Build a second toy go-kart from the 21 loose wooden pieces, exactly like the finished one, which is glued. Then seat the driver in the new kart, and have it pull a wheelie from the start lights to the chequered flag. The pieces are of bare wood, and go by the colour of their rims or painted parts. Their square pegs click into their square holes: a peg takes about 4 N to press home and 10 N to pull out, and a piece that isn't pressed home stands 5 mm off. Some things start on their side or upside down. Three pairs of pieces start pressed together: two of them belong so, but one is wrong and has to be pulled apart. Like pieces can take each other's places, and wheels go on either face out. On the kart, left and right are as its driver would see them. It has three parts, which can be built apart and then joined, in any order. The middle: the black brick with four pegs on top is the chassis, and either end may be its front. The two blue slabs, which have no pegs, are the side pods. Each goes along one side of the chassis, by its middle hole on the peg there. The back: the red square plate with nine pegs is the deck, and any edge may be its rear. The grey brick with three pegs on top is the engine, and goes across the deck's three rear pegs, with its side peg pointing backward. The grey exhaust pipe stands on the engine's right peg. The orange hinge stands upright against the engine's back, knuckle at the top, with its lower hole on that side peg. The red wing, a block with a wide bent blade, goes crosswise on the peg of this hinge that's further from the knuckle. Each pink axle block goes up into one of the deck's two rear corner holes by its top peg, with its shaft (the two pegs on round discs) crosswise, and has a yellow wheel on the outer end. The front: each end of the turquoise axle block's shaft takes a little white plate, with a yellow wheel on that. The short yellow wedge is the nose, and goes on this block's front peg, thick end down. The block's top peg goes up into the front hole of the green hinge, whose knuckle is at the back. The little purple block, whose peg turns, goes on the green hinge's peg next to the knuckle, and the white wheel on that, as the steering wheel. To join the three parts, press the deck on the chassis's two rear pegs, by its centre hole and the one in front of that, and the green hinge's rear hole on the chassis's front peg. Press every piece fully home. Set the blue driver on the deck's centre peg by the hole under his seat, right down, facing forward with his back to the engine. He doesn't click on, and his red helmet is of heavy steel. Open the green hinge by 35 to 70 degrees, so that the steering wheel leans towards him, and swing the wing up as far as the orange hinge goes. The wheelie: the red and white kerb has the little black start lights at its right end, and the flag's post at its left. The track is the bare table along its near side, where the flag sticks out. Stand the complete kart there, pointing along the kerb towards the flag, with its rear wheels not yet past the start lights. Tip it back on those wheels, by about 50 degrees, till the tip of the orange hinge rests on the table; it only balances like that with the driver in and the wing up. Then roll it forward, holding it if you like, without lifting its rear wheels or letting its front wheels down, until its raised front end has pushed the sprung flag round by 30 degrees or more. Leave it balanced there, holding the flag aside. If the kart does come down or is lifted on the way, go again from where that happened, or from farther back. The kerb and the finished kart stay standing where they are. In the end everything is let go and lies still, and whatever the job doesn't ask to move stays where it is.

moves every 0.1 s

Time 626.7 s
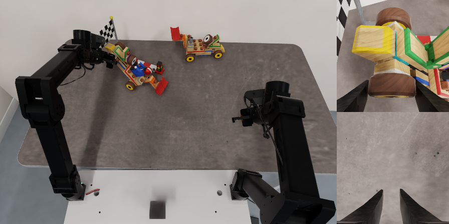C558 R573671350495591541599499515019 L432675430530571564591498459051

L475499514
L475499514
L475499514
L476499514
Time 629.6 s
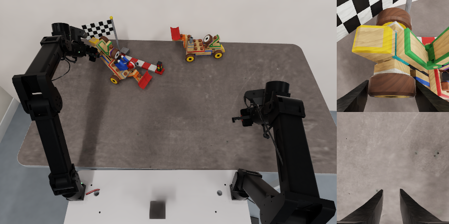C558 R573671350495591541599499515019 L411675441530570564591499459051

hold
hold
L501504497498500500492
L501504496498500500490
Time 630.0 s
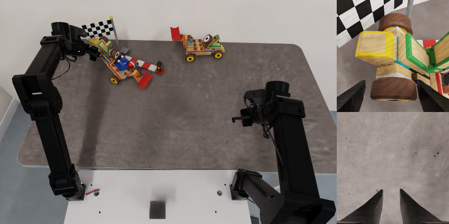C558 R573671350495591541599499515019 L411674442529569566591500459060

L501504497498500500494
L501502498
hold
hold
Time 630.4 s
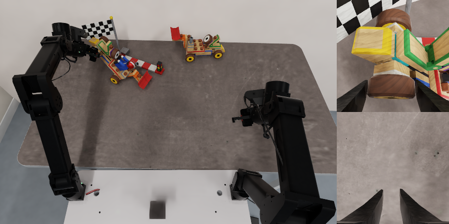C558 R573671350495591541599499515019 L412675441530570565591499459054

hold
L499499499500500500512
L499498498500500500512
L497493494500500500513
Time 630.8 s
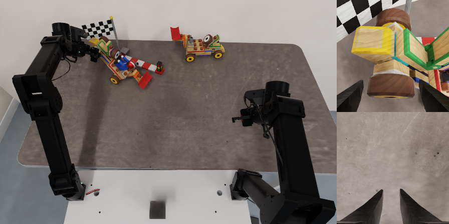C558 R573671350495591541599499515019 L412675441530570565591499459065

L495489490500500500507
L492484486
L492481483
L492479480
